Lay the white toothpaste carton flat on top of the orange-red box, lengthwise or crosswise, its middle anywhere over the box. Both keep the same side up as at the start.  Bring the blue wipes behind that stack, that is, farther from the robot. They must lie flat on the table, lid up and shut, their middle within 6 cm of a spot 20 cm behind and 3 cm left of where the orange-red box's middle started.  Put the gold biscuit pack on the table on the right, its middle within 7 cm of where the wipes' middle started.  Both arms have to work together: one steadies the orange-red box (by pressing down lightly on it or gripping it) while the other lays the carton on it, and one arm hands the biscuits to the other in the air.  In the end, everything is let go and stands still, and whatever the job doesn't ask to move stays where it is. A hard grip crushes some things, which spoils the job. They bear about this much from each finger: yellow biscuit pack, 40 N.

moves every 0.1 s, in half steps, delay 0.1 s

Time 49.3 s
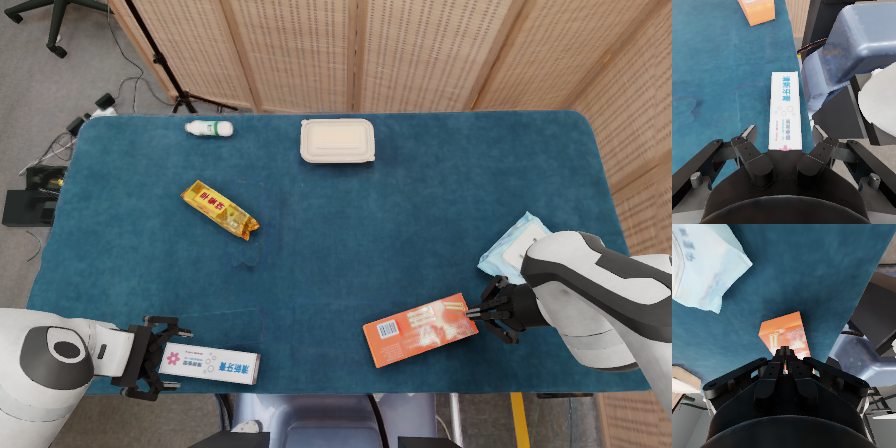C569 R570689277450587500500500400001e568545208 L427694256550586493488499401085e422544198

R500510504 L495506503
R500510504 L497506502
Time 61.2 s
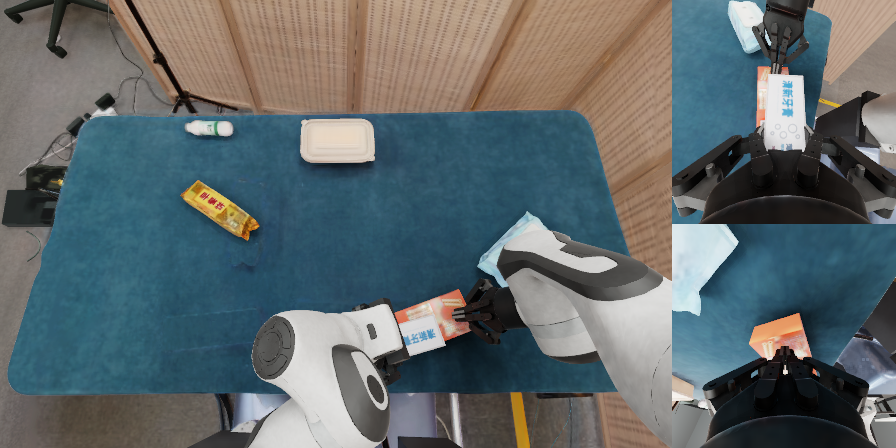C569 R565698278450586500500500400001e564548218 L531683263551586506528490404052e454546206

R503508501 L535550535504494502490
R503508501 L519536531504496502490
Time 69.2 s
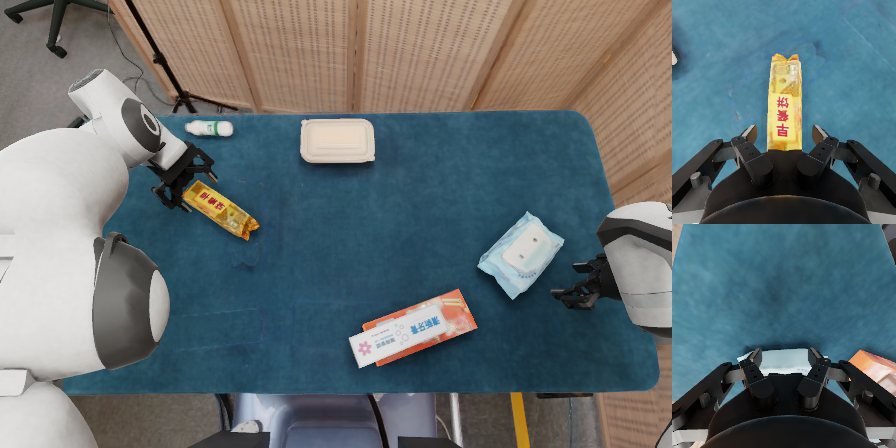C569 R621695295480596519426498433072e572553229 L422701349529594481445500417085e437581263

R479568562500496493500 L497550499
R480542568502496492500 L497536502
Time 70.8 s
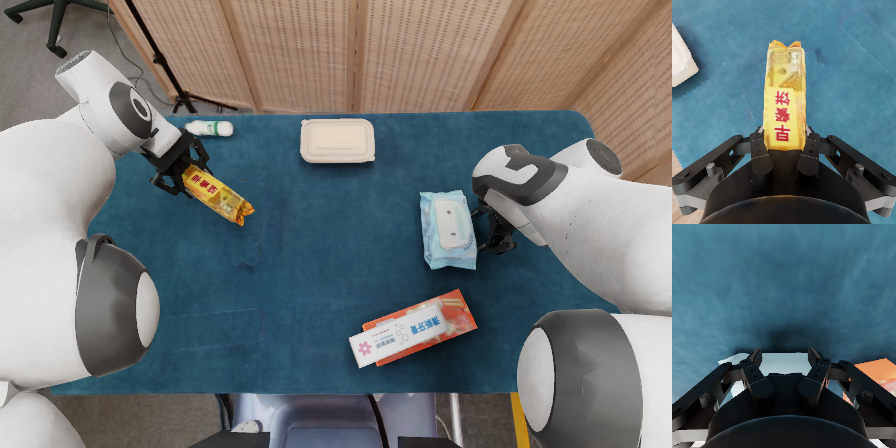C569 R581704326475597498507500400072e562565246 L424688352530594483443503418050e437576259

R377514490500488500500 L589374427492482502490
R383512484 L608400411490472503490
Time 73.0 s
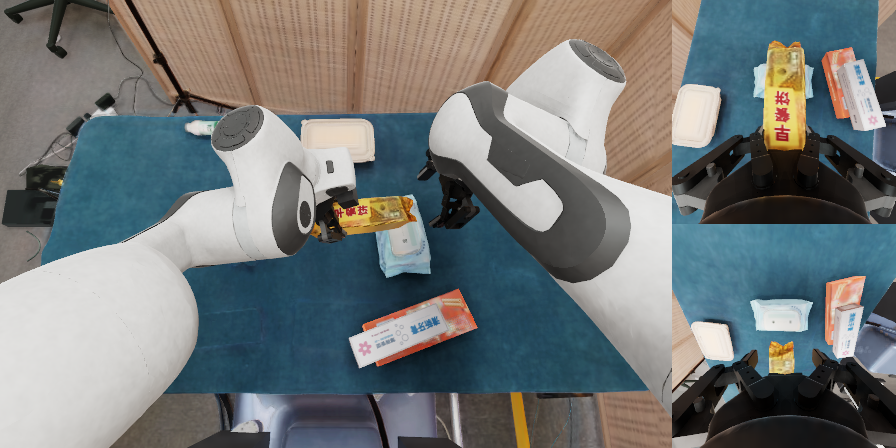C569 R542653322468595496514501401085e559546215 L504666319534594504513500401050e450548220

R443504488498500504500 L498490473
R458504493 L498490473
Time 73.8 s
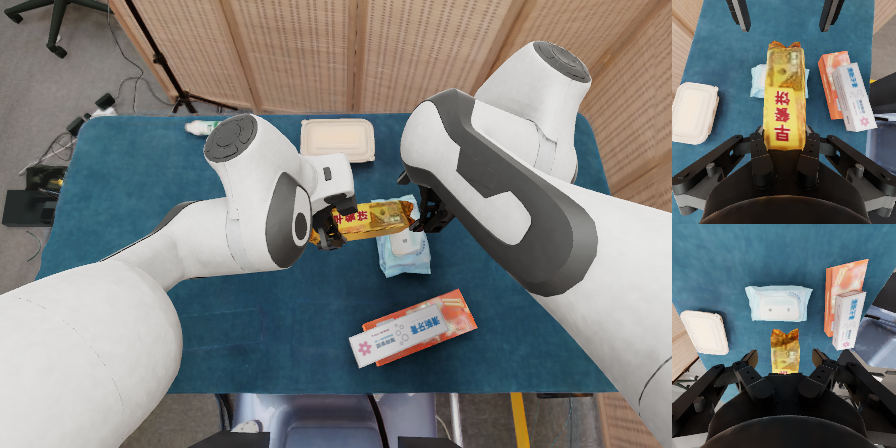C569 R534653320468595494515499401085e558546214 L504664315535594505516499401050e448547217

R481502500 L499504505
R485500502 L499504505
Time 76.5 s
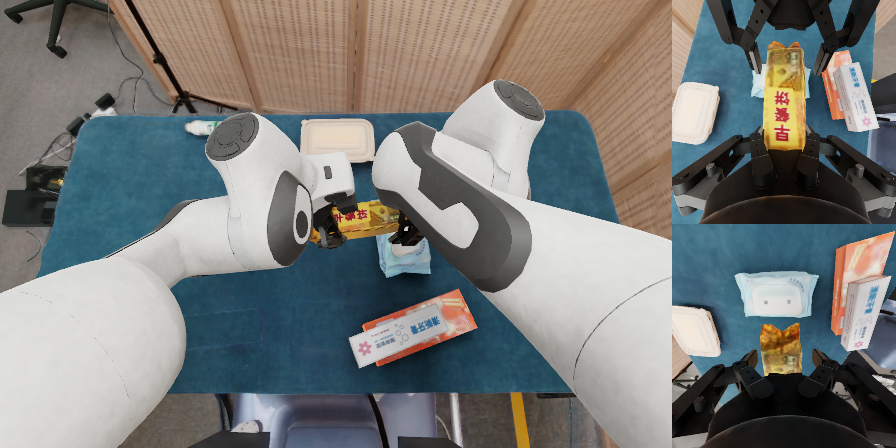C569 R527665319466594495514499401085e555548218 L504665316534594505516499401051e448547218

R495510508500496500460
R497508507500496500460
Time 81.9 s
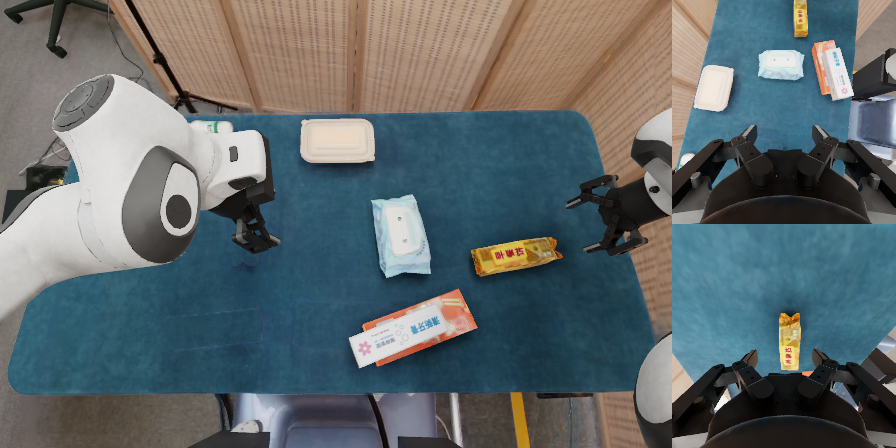C569 R624678318466594497516502401085e579561238 L477644311534594505515500401085e432543199

R495484484
R495490491
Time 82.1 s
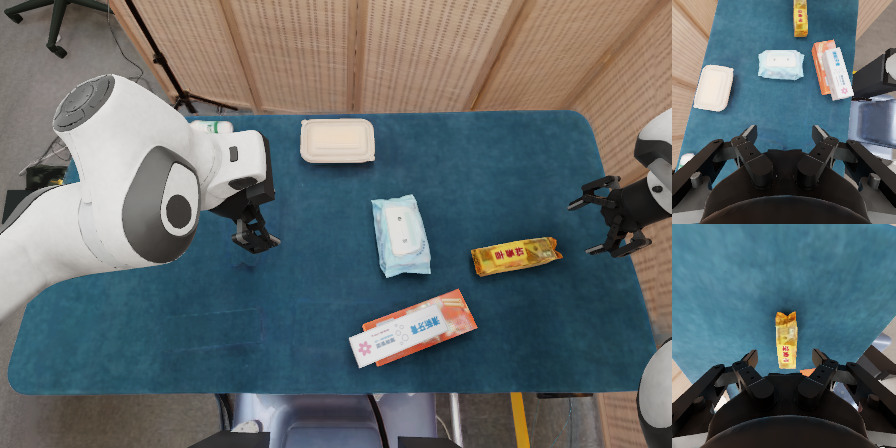C569 R624677316466594495515500401085e579560237 L477645311534594505515500401085e432543200

R494498494
R493504497
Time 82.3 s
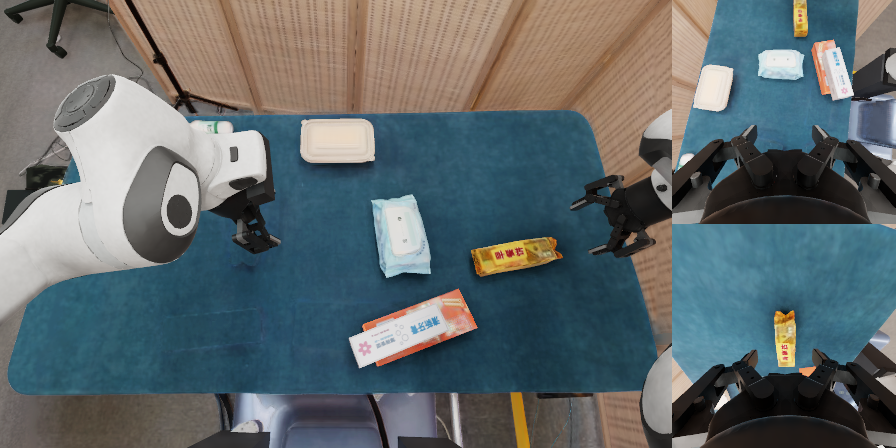C569 R624675316466594495515500401085e579560236 L477645311534594505515500401085e432543200

R495506496
R498506497
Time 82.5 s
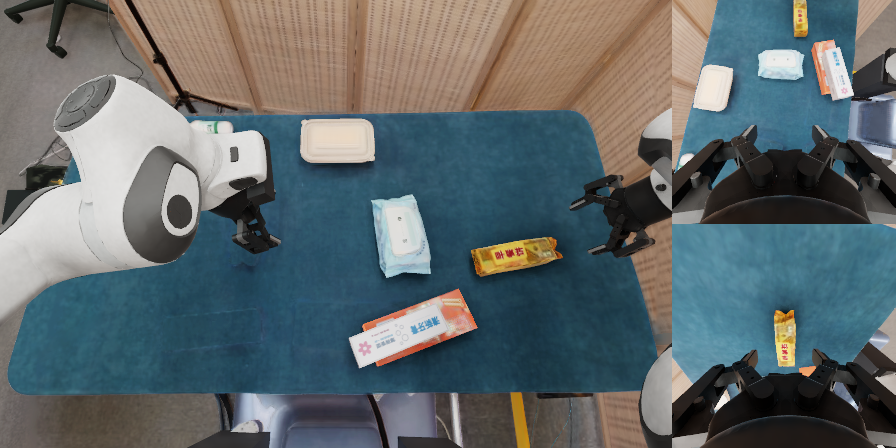C569 R624675316466594495515500401085e579560236 L477645311534594505515500401085e432543200

R502504499
hold
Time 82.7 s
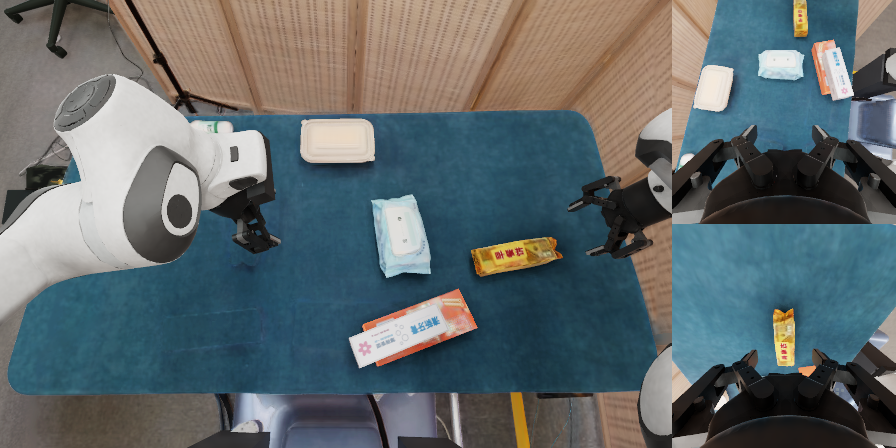C569 R623676315466594494515499401085e579560236 L477645311534594505515500401085e432543200

R504500502
R502500503
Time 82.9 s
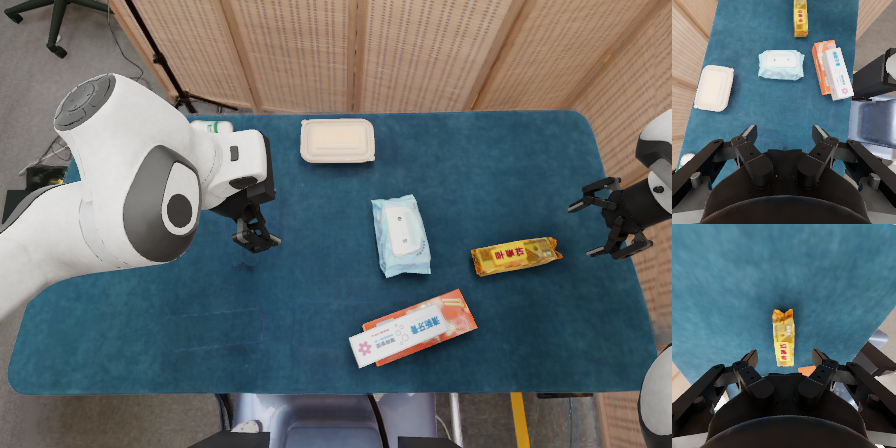C569 R623676315466594494515499401085e579560236 L477645312534594505515500401085e432543200

R502500503
hold
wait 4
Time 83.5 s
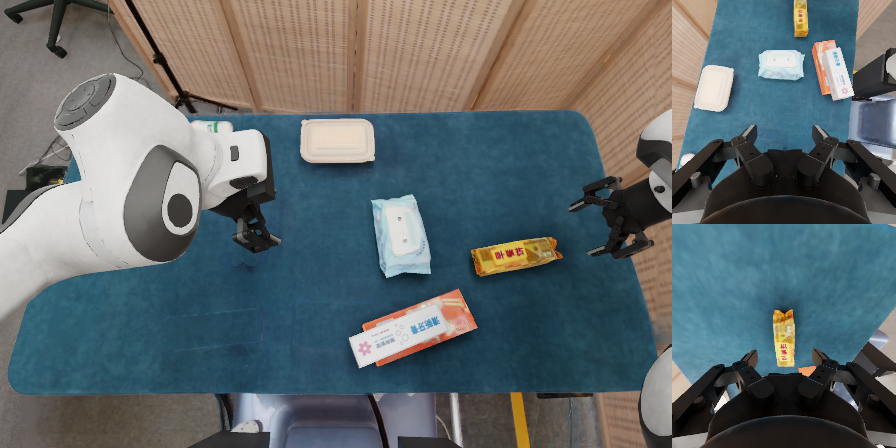C569 R624676315466594494515499401085e579560236 L477645312534594505515500401085e432543200

hold
hold
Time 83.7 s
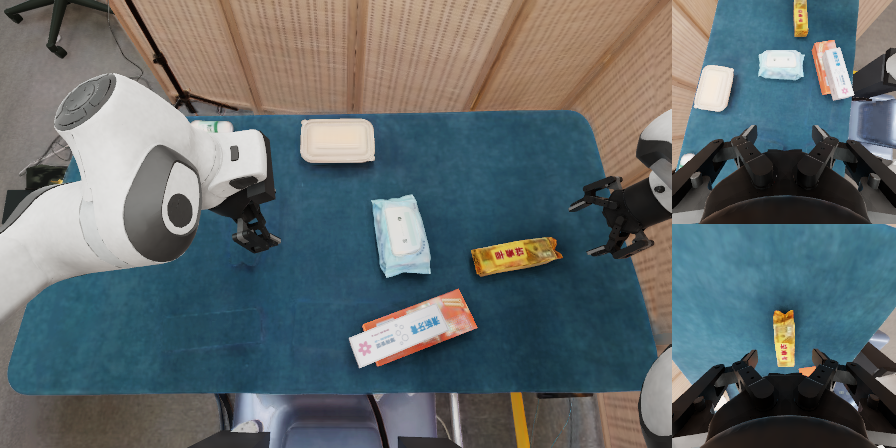C569 R624676315467594495515500401085e579560236 L477645312534594505515500401085e432543200

hold
hold
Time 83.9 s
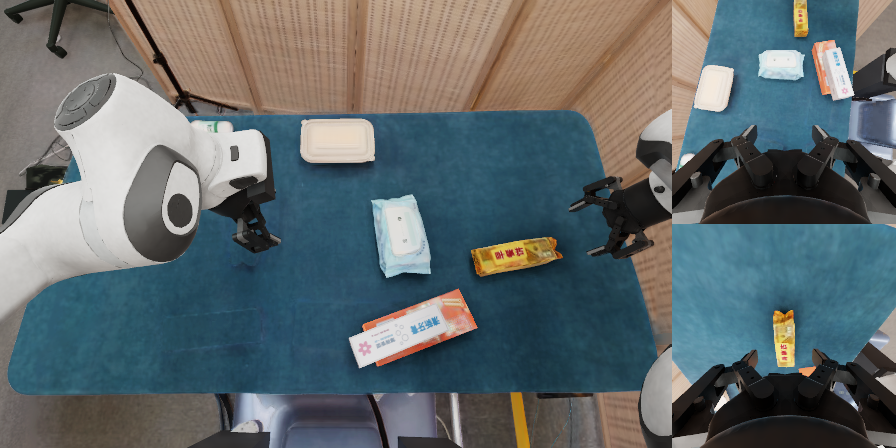C569 R624676315467594495515500401085e579560236 L477645312534594505515500401085e432543200

hold
hold
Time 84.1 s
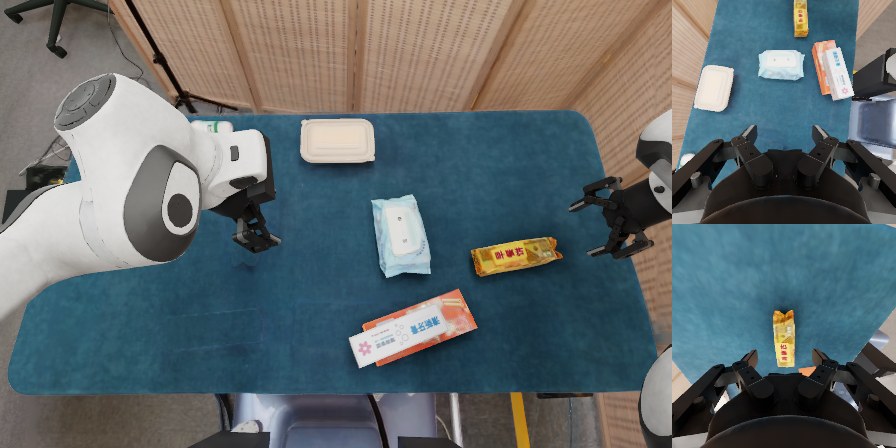C569 R624676315467594495515499401085e579560236 L477645312534594505515500401085e432543200

hold
hold
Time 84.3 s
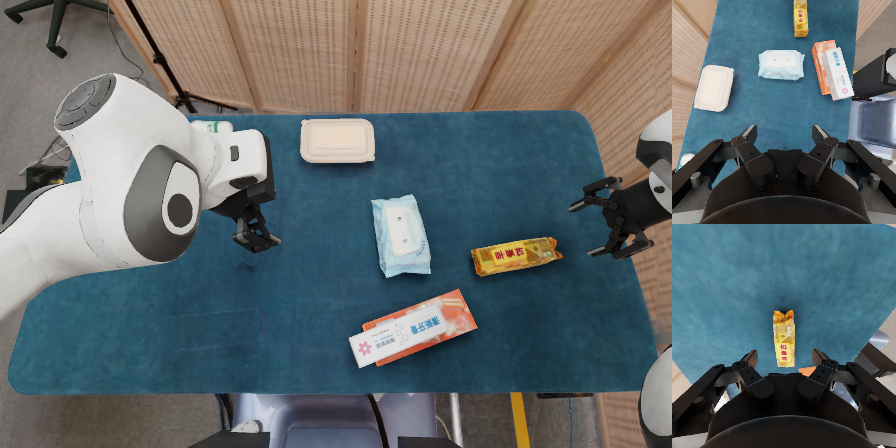C569 R624676315467594495515499401085e579560236 L477645312534594505515500401085e432543200

hold
hold
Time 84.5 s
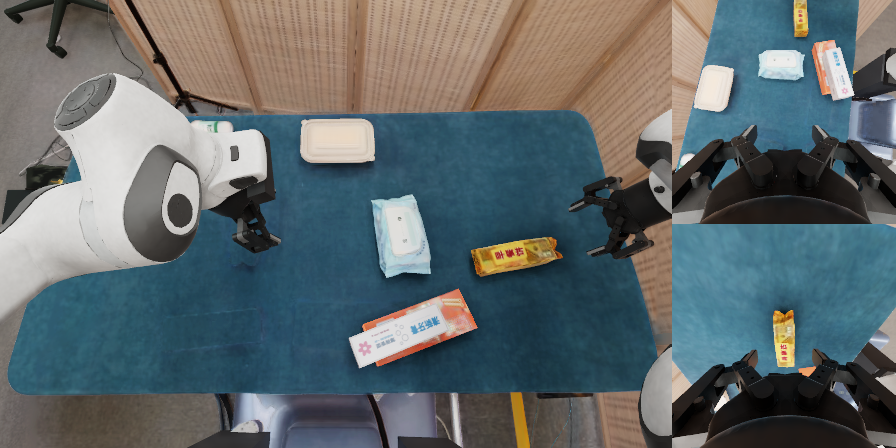C569 R624676315467594495515500401085e579560236 L477645312534594505515500401085e432543200

hold
hold
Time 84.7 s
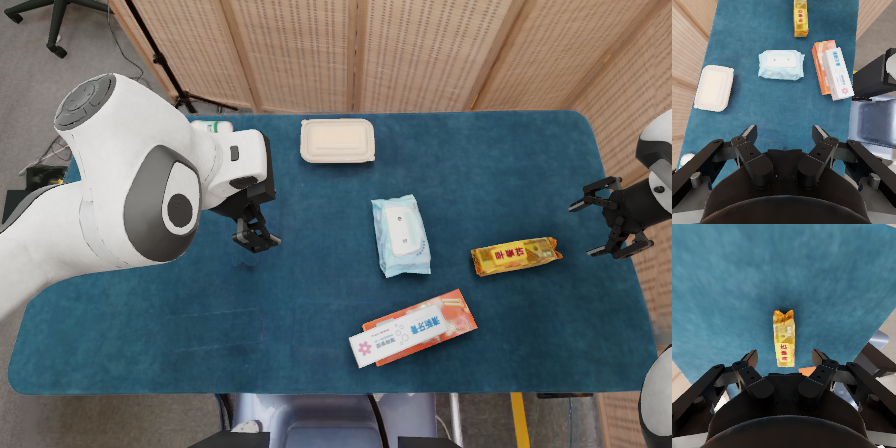C569 R624676315467594495515500401085e579560236 L477645312534594505515500401085e432543200

done
